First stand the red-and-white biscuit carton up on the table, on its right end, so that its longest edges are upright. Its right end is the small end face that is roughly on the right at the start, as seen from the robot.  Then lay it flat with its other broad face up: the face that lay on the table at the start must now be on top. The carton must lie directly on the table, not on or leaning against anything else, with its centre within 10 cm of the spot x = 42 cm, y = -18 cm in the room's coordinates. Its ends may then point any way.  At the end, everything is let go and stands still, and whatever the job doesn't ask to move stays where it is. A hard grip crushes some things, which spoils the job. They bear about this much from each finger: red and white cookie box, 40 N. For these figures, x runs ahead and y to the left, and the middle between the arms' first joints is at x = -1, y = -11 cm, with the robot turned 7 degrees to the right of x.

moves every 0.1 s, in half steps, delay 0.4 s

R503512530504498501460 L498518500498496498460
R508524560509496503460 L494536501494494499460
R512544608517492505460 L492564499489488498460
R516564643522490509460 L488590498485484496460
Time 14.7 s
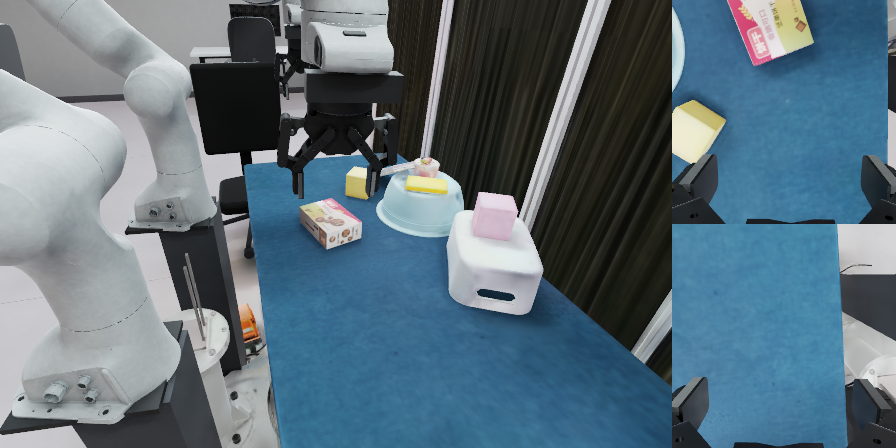C531 R502555357497600501401497485085e387468339 L483550482502600499402501482085e365469462

R519582663526488512460 L487606494483480495460
R519592667527486514460 L487612492481478495460
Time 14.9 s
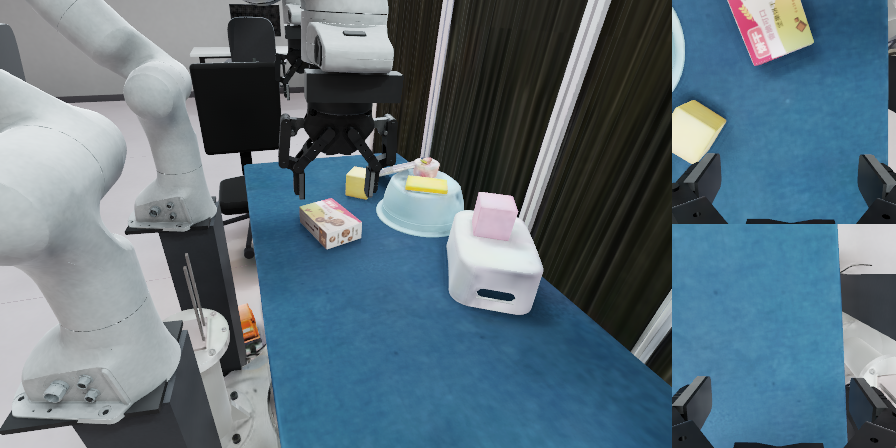C531 R502555358497600501401497485081e387468339 L483550482502600499402501482081e365469462

R521598665529486516460 L488614488481478495460
R525598662531484515464 L492612487481478497464
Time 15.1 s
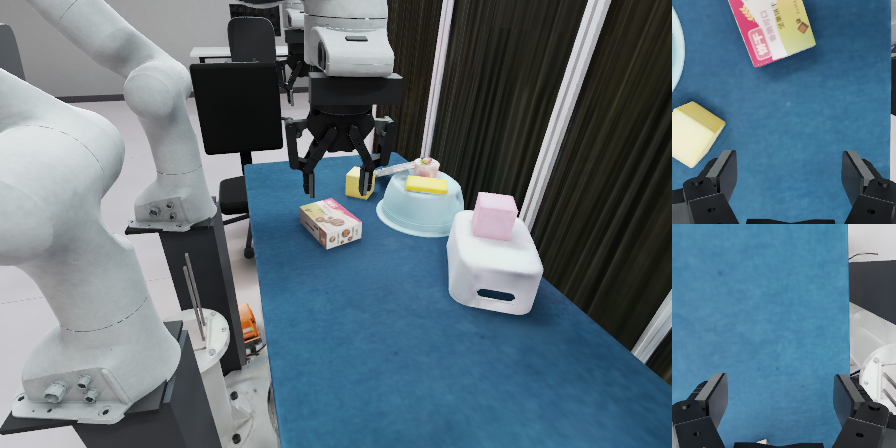C531 R503556366497600506402498482059e389466338 L483554482503600497402502480058e365469462

R528600660535482517473 L495610485483478497474
R530602659535480517482 L499608482483480497483
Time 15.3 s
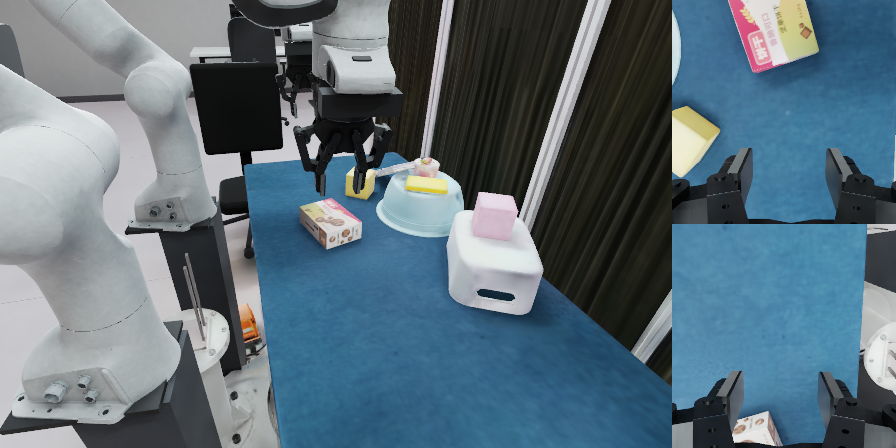C531 R504561378495599513402498479041e396464338 L482561482504600493403503476040e366468463

R531610649539478518491 L502608475481480497492
R531616641541478518500 L504608473481482497500
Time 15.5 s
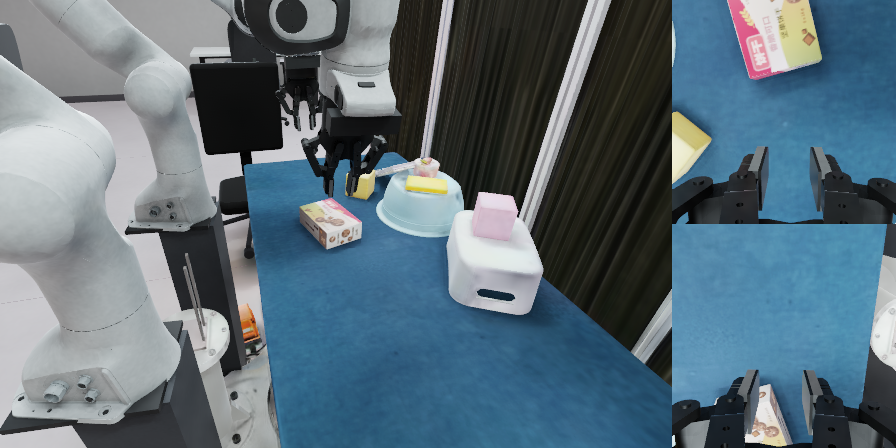C531 R504568390492598520403497475023e404462339 L482569481507599489404503471022e367467464

R532620620543478515500 L505610471481484497500
R533622604543478515500 L508610472483484497500
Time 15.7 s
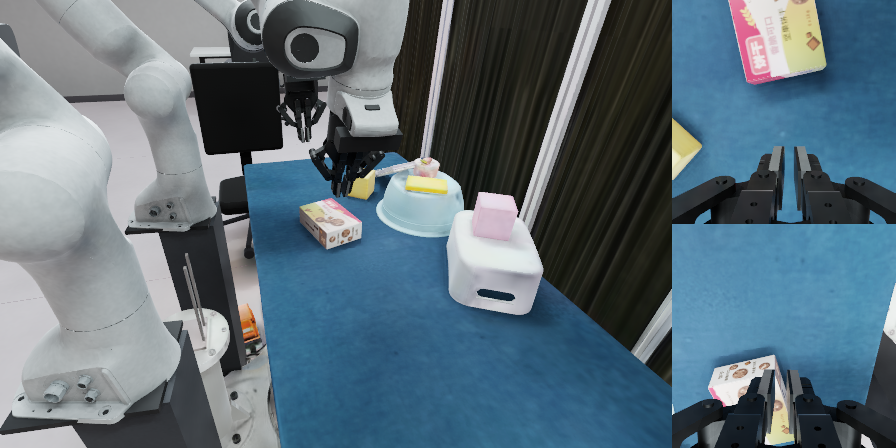C531 R505574401488595529404497471005e414460342 L481576481509599485406503466004e370466465

R531614576539480514499 L508604474486486498499
R526604559536480512499 L508598476488488500499
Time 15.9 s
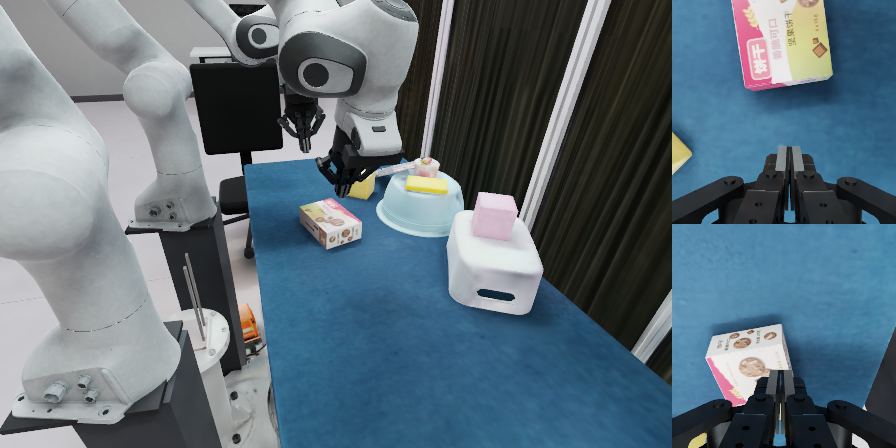C531 R505580412482591538406496465001e424460347 L482583479511598481408503460001e375464467

R519582539532482511499 L507582483492492501499
R516564526528486510499 L506568489494494501499
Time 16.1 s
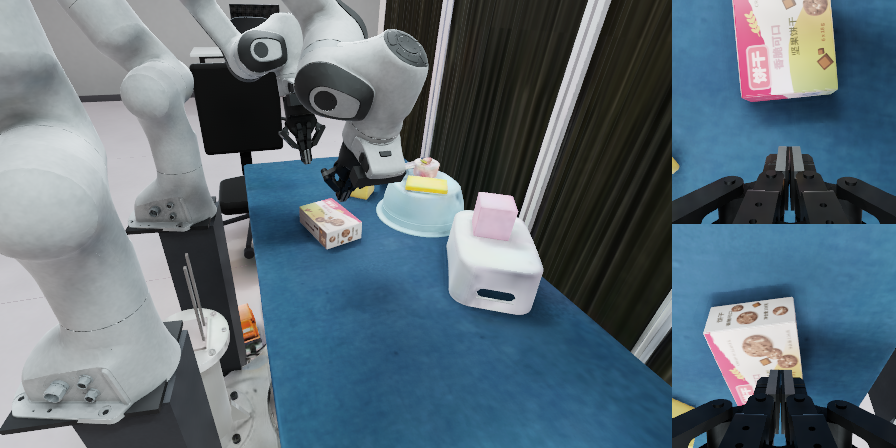C531 R506587421476585547408497460001e435462353 L483590477514596477410503455001e381463470

R515540516519492507499 L508546497
R512522512513496504499 L509528503
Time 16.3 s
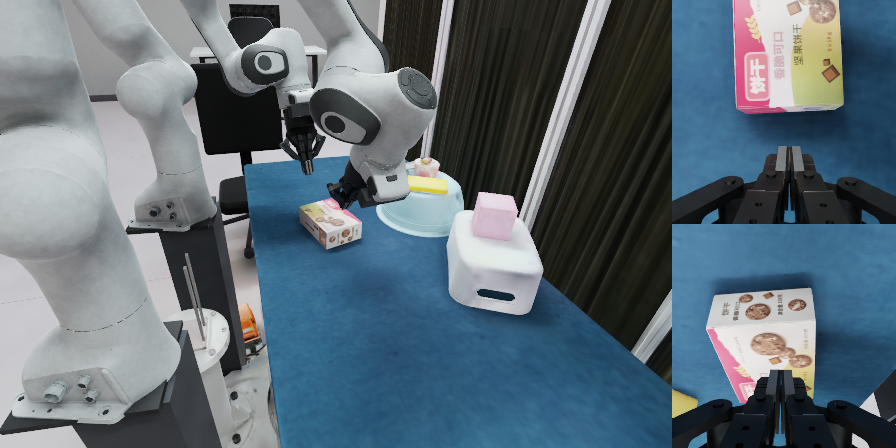C531 R507595426472580553410498456001e445465358 L483597474517595473413502451001e388461473

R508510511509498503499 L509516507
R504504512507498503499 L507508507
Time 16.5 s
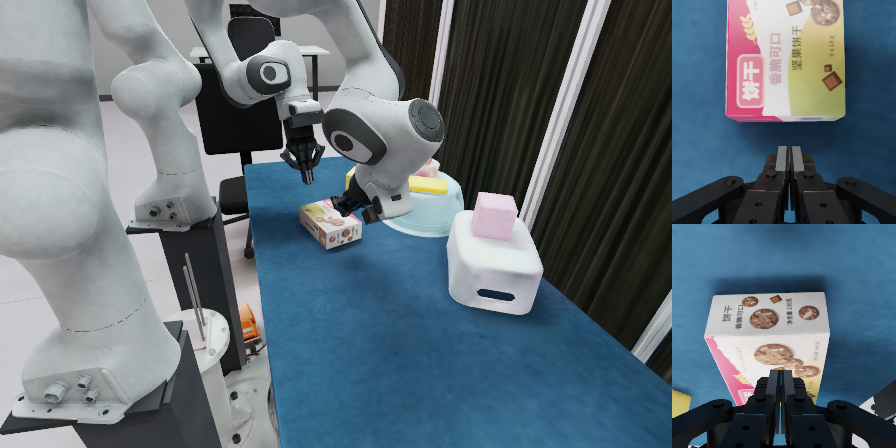C531 R508601429467575557413499451001e452468362 L483602472518594470414500449001e396460475

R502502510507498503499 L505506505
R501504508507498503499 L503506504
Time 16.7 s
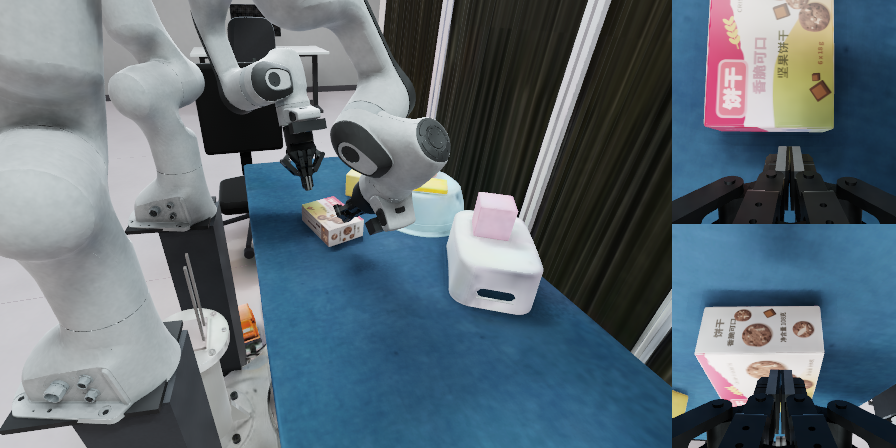C531 R509604429465573559413500450001e456470363 L483605471518594469415499448001e401460476

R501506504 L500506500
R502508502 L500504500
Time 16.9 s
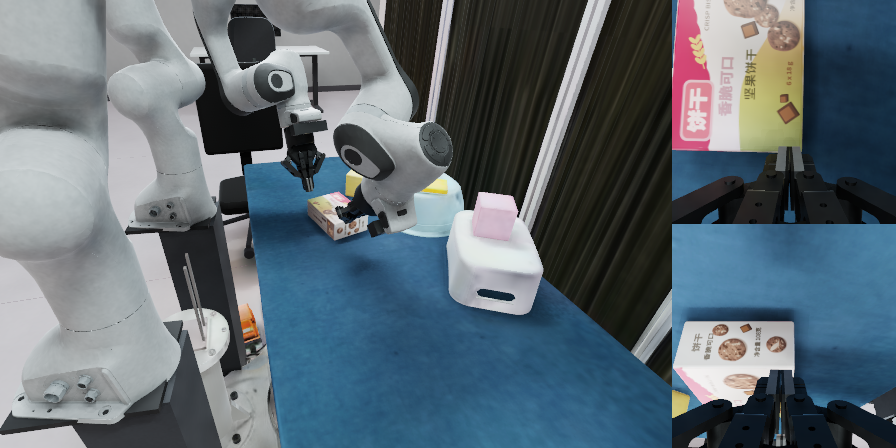C531 R509605429465572560414500450001e457471363 L484606472518594470415499448001e403460475

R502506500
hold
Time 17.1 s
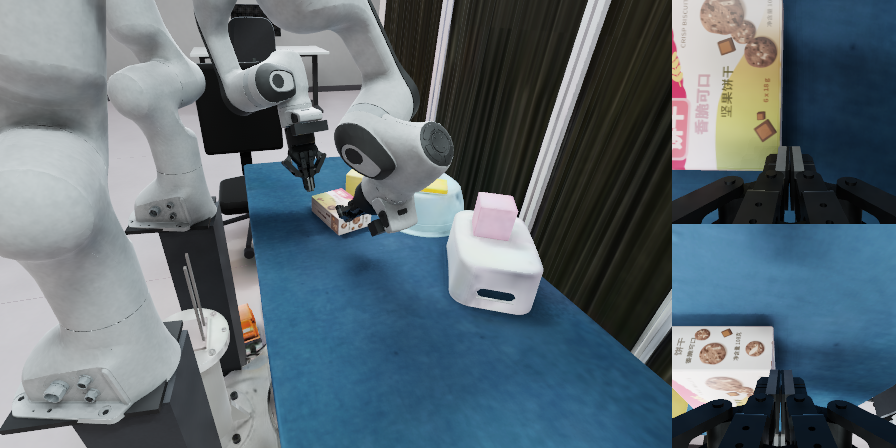C531 R509604430465571561414500449001e457471363 L484606472518594470415499448001e403460475

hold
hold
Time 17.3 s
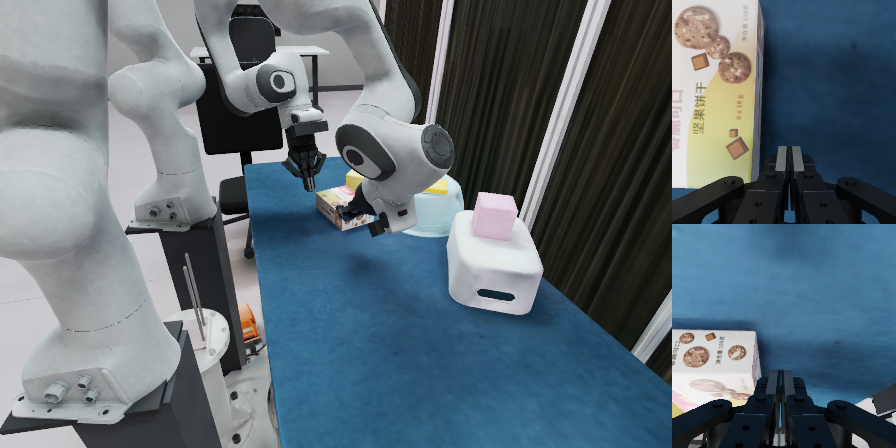C531 R509605430464570561414501449001e458471364 L484607472518594470415500448001e404460475

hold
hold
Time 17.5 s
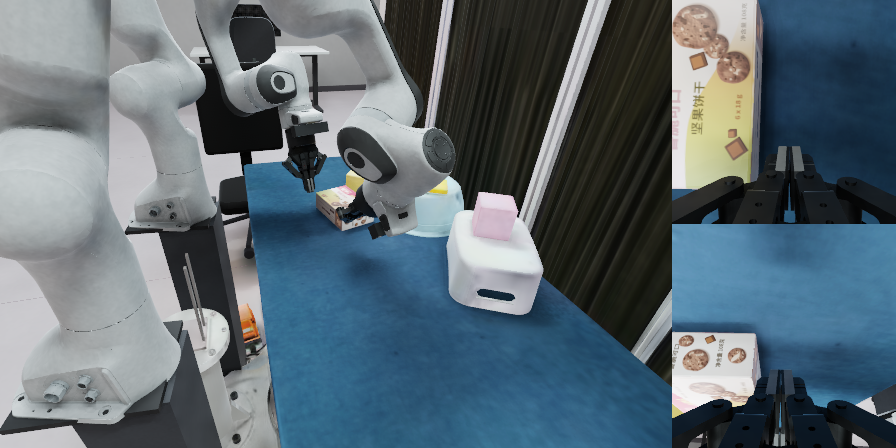C531 R510605430464570562414500449001e459472364 L484607472517594470414499448001e405460475

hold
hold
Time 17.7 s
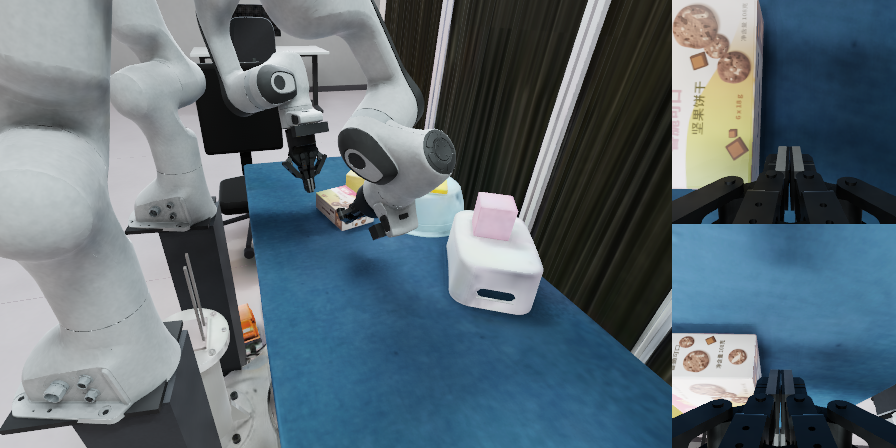C531 R510606430463570562414500449001e459472364 L484607472517594470414499448001e405460475

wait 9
R507496517 L509496519
R516494536 L518494538
R531492568498502500499 L535492567
R542494594 L545494590500504502499
R550506609498506502499 L551504603499506504499
R555520615496506503499 L554514609499510506499
R544532584496506503499 L537520577501510508499
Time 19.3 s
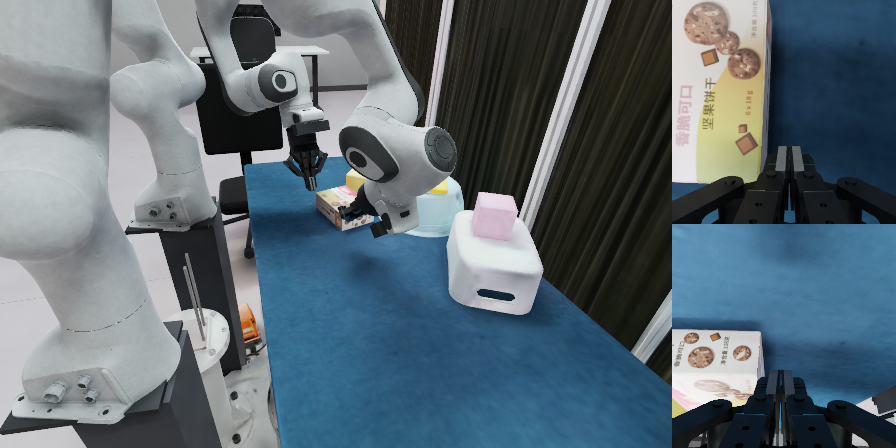C531 R511604432464570562414501449001e459472364 L486606475519594471415501447001e405460476

R535534553496506501499 L522522545501508508499
R525532526496504501499 L507522515501506508499
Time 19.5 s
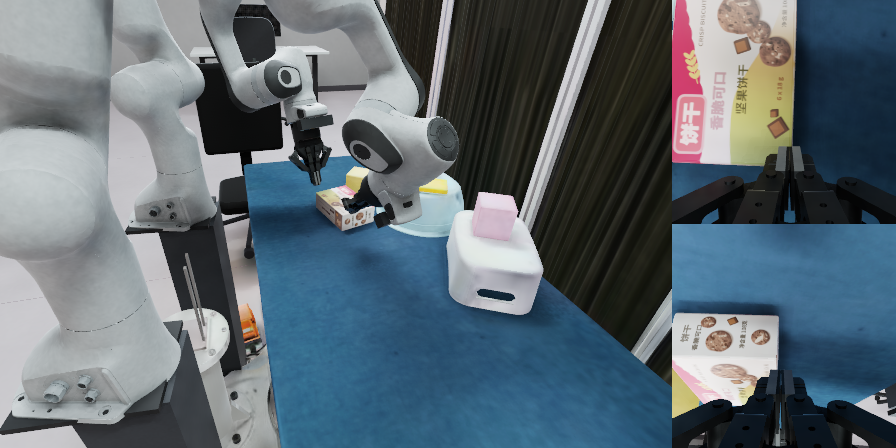C531 R513602438464569563414502449001e459473366 L489604481521593471415502447001e406460476

R518526513496504501499 L500516500499506508499
R516520512 L497512496499506506499
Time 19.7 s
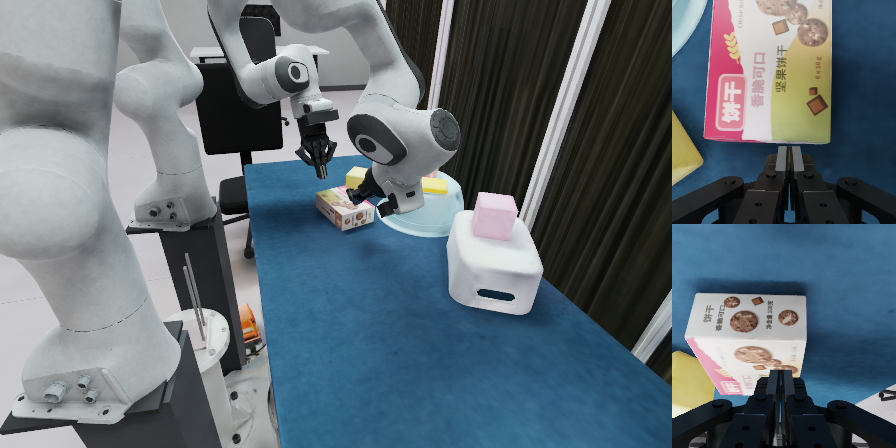C531 R516601445464569563414502449001e461474368 L493604489521593470415503447001e410461477

R516518510 L499508496497506505499
R512516510 L500506498499504504499
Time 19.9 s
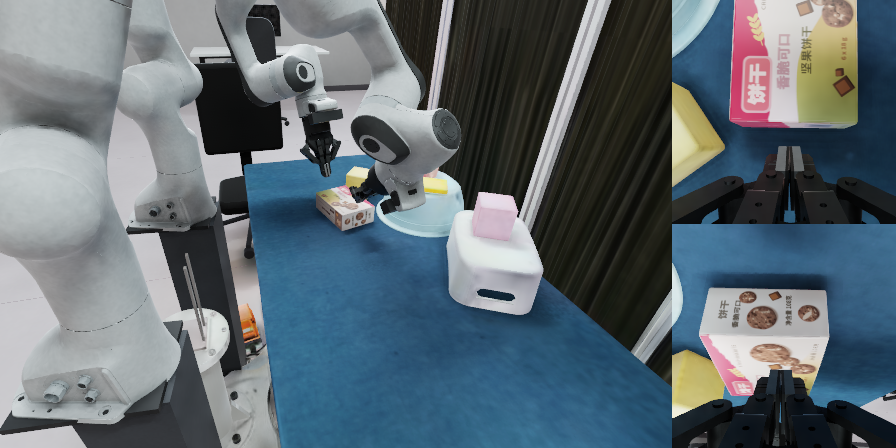C531 R517602449464569563414501449001e463476370 L495605493520593471415503448001e414461476

R507512507 L500506500
R503508506
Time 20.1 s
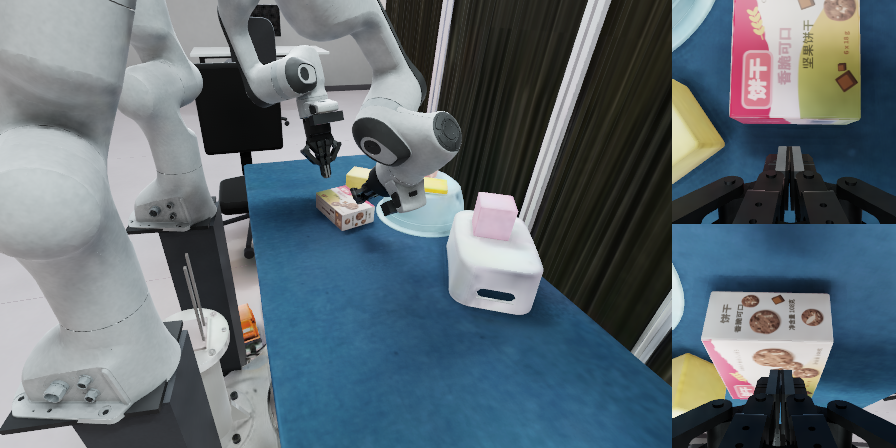C531 R517603449464569563414501449001e463477370 L495605493520594471414502448001e415461476

hold
hold
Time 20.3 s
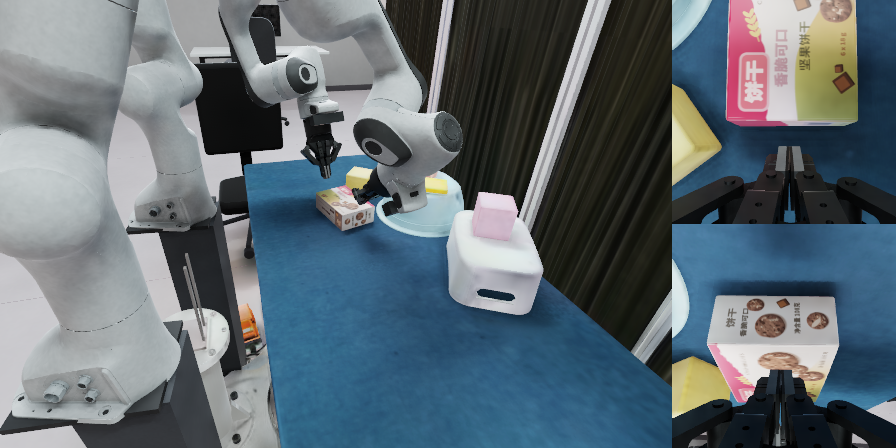C531 R518603449465569563413501450001e464477371 L495606493519594470414501449001e416462476

R499496496
R497496496
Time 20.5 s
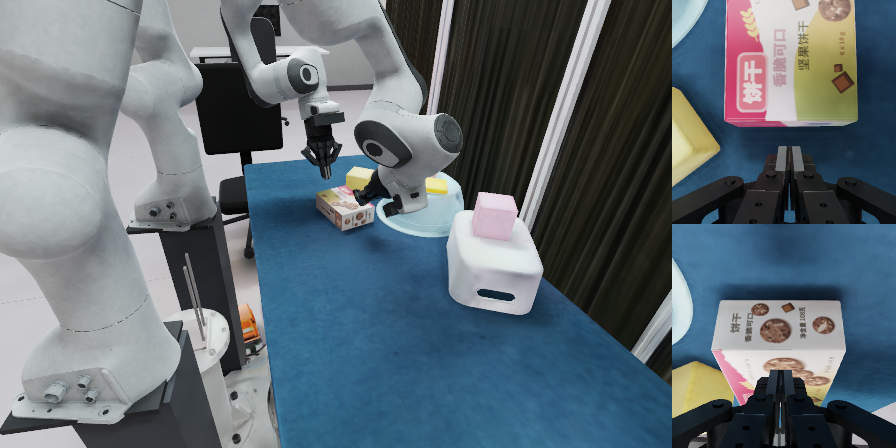C531 R519605450465570563413500451001e465478372 L495606493517594470413500450001e417462476

R497496496
R497498496
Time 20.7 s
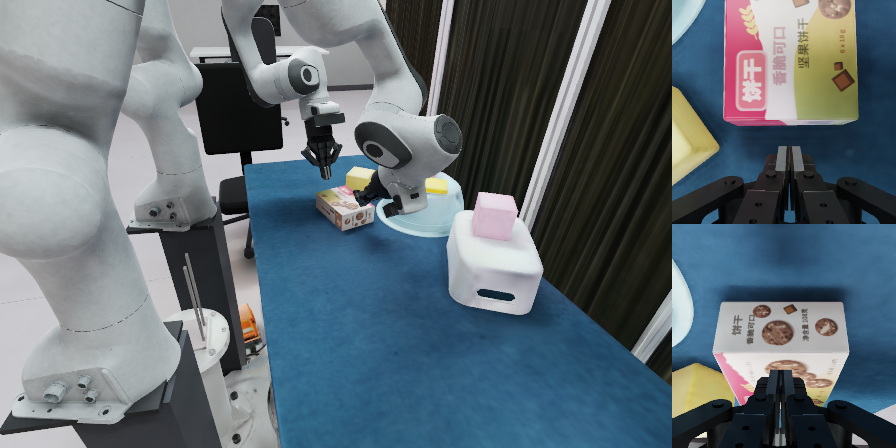C531 R519605451465570562413500451001e465479372 L495607493517594470413500451001e417462476

R497498496
R497498496
R497498496
R497498496
R497498496
R497498496
R497498496
R497498496
R497498496
R497496496
R497496496
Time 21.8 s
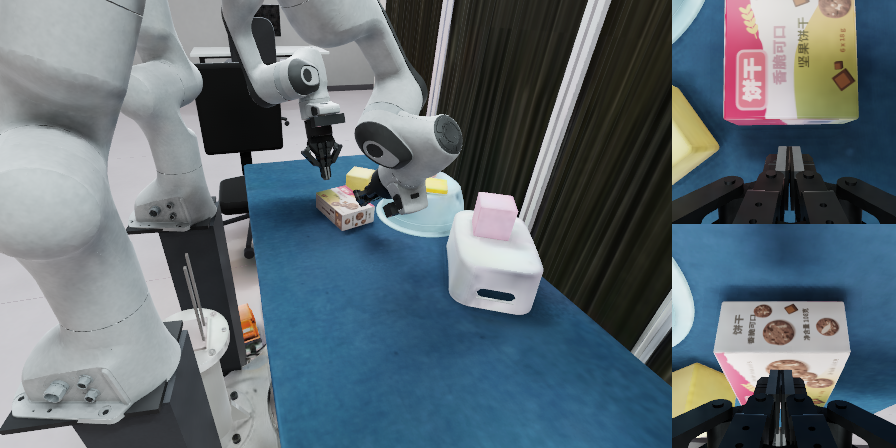C531 R520605451465570562413500451001e465479372 L495607493517594470413500451001e417462476

R497498496
R496498499
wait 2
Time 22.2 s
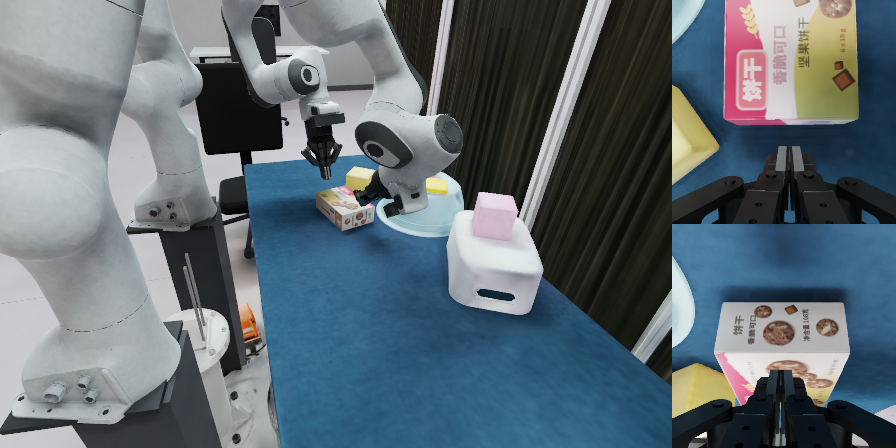C531 R520605451465570562413500451001e465479372 L495607493517594470413499450001e417462476

hold
hold
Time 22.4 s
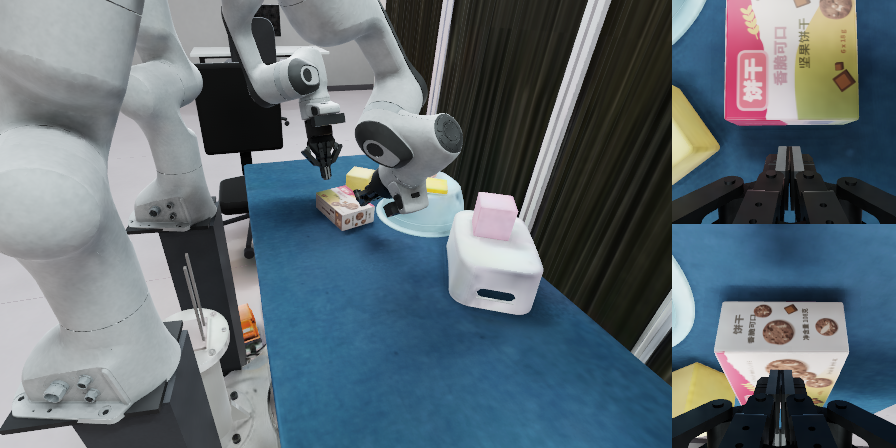C531 R520605450465570562413501451001e465478372 L495607493517594470413500450001e417462476

hold
R502512502 L496532499
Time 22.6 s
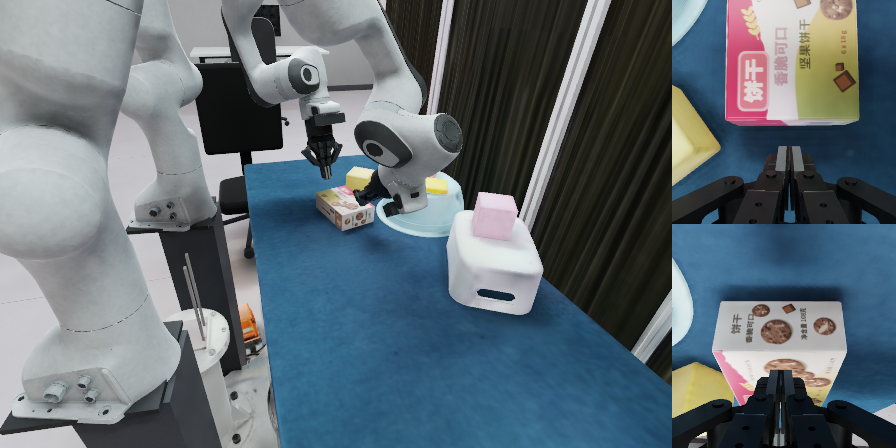C531 R519605450465570562413500451001e465478372 L495607493517594470413500450001e417462476

R502524502 L496564499
R501534504 L497578496
R501542508 L500584498
R500542514 L512566500507504503499
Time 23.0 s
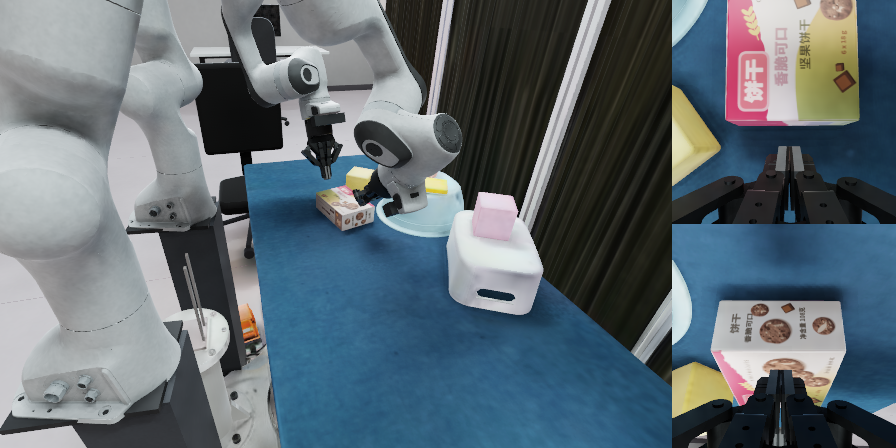C531 R519605450465570562413500451001e465478371 L495607493517594470413500450001e417462476

R501540520 L524546498508504501499
R502536524 L530530495508502499499
